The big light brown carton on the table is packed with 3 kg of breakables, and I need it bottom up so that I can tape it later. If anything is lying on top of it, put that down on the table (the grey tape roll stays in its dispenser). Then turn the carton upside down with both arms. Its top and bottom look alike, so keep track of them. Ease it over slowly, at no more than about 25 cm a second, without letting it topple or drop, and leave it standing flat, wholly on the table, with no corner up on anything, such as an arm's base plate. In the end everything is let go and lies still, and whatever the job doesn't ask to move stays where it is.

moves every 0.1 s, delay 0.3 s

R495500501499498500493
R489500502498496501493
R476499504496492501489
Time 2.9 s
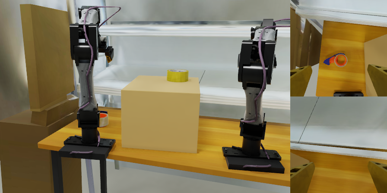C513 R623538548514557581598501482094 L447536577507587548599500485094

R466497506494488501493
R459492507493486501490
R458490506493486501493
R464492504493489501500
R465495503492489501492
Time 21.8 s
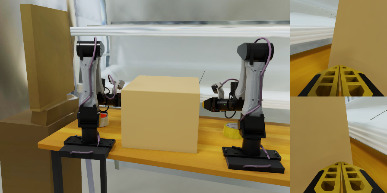C513 R572585566429518568570519569000 L488584582591512541542475413000

R497498502 L502496499502502499500
R497499502 L502497499
R497499502 L502498499
R497499502 L502498499
R497499502 L502498499
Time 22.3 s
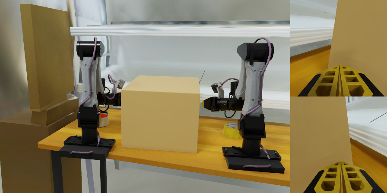C513 R572584566429517568570519569000 L488584582591511541542476413000

R497499502 L502498499
R497500502 L502499499
R497499502 L502498499
R497499502 L502499499
R497500502 L502499499
R497500502 L502499499
R497500502 L502499498
R497500502 L502499498
R497500502 L502498499
R498500502 L502499499
R499499502 L502499499
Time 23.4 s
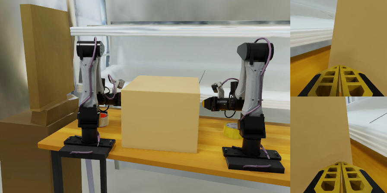C513 R572584566428517568570518569000 L488583582591511541542476412000

R499499502 L502499499
R499499502 L502499499
R499499502 L502499499
R499499502 L502499499
R499499502
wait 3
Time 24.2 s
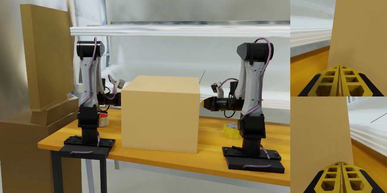C513 R571584566428517567569519569000 L488583582591511540541476412000

hold
hold
hold
hold
R494500501500498500500 L506500498500503500500
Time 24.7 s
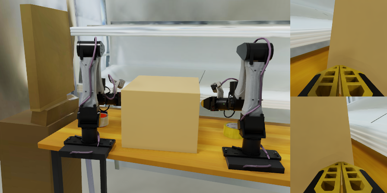C513 R571584566428517567569520569000 L488583582591510539540476412000

R488500502500496500500 L513500497500506500500
R484500500500494500500 L516500494499507500500
R485499498500493500500 L515500492499508500500
R476496487501486502500 L519500478497514498500
R465493476501478503500 L525499464496522497500
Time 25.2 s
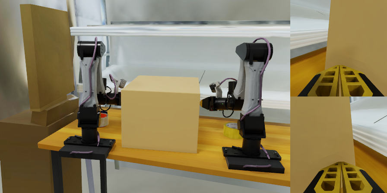C513 R568584567426516565567520572000 L492582581593510535536477409000

R460483473506474503500 L529493459500526496500
R456473470511470504500 L532487455503530496500
R458458474519471503500 L531477458510530496500
R459443477527472503500 L530467461516529495500
R460436476529472503500 L530461461518529495500
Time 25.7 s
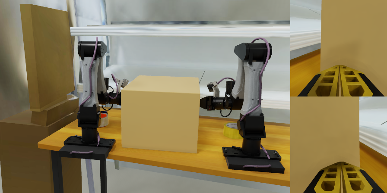C513 R566584567425516564566519573000 L493582580594510533534477409000

R461429475531472503500 L530455461520529495500
R464420471533473503500 L532446458523529495500
R466412466535474502500 L533437455525529495500
R469405461537475502500 L534428452528529495500
R471403457537476502500 L535424449529529495500
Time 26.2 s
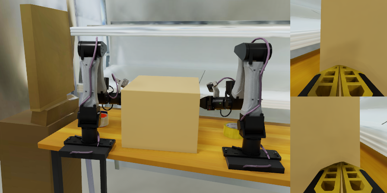C513 R566583567424517563565520573000 L493582580594510532533476409000

R473406453536477501500 L535425447528529495500
R474410450535477500500 L535428445526529496500
R475413448533477500500 L534429444525529496500
R475414448533478499500 L534428444524528496500
R476416448533478498500 L534428444525528496500
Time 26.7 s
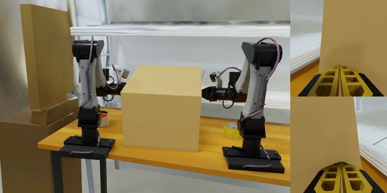C513 R568567563426509566567511573000 L495566577595505531531488406000

R477417448532479498500 L534428444525528496500
R477419455531479497500 L534429450524528496500
R476420462530478496500 L534429454524528496500
R476421471529478496500 L535429460525528496500
R475419477529478495500 L536426464526528495500
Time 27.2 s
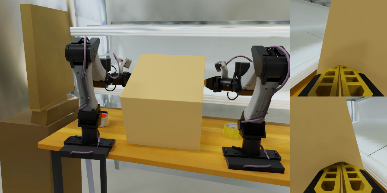C513 R571554555429503570570504571000 L499553573596502528528494404000

R475419478529478495500 L538426464527529494500
R474422479528477495500 L538429464527529494500
R472426478527476495500 L538432462526530495500
R470427476527476494500 L539433459525530495500
R469426475527476494500 L539433457524531495500
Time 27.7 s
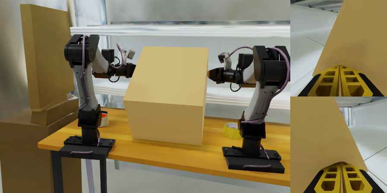C513 R575544560432501573573501568000 L503543579597501526526497403000

R468425474527475494500 L539432454525531495500
R464426475527474494500 L536433452524531495500
R460426475526473494500 L533434449524530495500
R456431471524472495500 L527438443522529496500
R454434467522472496500 L522442439520528496500
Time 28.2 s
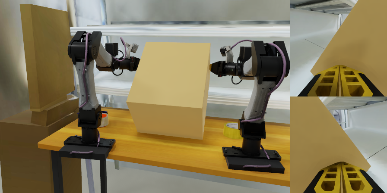C513 R578538565433501574574502567000 L506537587597501525525496403000

R453441458520472496500 L516447432517527497500
R453444452518473497500 L510450427516525497500
R454447442518474497500 L507452420514524497500
R456451435516476498500 L506456417513523497500
R457456431515476498500 L505461415513523497500
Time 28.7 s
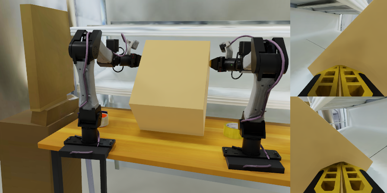C513 R578535568433505574574506567000 L506534587596504526526492404000

R459462432514477498500 L505466417512523497500
R460465436515477498500 L505470422512522497500
R462467440516477499500 L506473428512522497500
R465470451516478499500 L509476438512522498500
R467472460515478499500 L512477448511522498500
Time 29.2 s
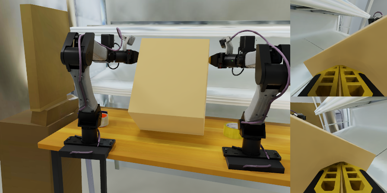C513 R574530556432506573573508568000 L502529574596504527527492404000

R469473466515478499500 L513478454511522498500
R470473468515478499500 L514479456512522497500
R470473468515477499500 L514479456512522497500
R470473468515477499500 L514479456512522497500
R469473468515477499500 L513479456512522497500
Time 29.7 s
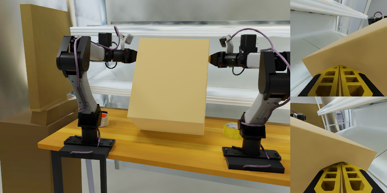C513 R572529551431505573573507568000 L500527568596504527527492404000

R469473468515477499500 L513479456512522497500
R469478464505477500500 L513482452503522499500
R468482460495477501500 L513485447494522500500
R468482452491477501500 L511485438489522501500
R467482446489477502500 L509485432487522501500
R467483440490477503500 L507487426487522501500
R468485438490477503500 L506489423486522500500
R469485439490477503500 L505490423486521499500
R470485441490477504500 L505491424486521499500
